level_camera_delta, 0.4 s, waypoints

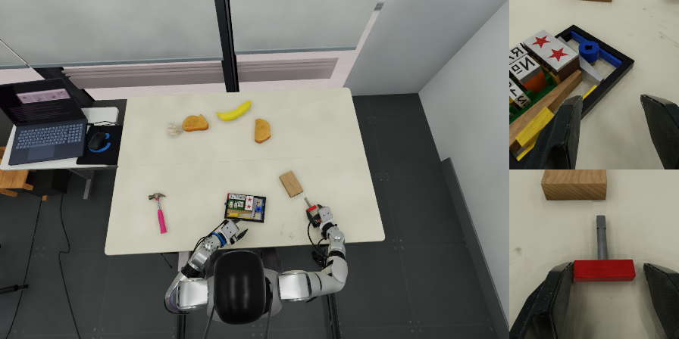R 255 1094 220, -38 49 79, 90 1 43, 54. L -50 1045 143, 71 47 53, 60 0 -80, 44. Camera 1104, 0 94 35, 100 0 0

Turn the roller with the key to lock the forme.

R498501499500498499478 L500500500500500500501
